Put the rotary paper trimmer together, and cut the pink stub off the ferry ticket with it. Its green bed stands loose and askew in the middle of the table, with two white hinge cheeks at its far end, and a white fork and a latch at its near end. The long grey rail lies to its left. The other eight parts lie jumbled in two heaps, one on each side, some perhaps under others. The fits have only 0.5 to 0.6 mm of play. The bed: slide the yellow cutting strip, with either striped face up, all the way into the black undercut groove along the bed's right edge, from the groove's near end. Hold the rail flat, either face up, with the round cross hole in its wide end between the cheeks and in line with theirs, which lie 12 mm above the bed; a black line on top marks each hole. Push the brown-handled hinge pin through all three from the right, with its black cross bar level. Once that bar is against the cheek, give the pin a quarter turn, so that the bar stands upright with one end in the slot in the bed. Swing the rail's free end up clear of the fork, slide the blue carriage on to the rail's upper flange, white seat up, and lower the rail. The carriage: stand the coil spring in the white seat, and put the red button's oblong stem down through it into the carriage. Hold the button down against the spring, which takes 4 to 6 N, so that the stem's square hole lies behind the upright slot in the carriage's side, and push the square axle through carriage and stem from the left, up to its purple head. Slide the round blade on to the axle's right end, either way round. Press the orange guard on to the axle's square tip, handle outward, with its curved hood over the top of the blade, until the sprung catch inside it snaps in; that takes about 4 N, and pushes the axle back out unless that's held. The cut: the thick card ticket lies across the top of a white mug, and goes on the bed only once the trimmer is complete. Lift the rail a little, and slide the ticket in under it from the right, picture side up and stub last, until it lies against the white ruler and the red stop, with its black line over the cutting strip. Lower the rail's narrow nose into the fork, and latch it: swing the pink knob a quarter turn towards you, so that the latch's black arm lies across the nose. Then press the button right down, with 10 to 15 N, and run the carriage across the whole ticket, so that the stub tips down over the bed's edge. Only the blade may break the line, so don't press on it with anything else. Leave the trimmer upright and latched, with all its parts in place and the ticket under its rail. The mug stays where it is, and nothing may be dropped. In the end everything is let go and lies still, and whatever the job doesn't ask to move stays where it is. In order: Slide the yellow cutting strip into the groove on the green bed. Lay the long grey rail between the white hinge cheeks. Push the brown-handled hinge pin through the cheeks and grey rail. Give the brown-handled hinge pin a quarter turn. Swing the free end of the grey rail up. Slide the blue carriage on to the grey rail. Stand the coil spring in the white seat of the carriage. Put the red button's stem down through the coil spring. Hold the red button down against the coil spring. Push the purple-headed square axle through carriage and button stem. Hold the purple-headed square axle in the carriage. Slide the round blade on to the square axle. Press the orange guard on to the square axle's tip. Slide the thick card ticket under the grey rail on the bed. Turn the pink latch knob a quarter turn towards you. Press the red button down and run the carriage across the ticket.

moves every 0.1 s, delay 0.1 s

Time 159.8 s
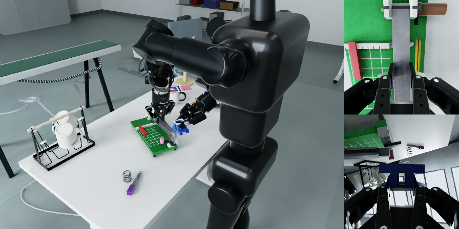C531 R505638463421543456542486410039e554568535 L486659498497599512590497544026e485553444

R494501494501499505490
R497505496501499503490
R499508499e513516503
R500509500e517519505
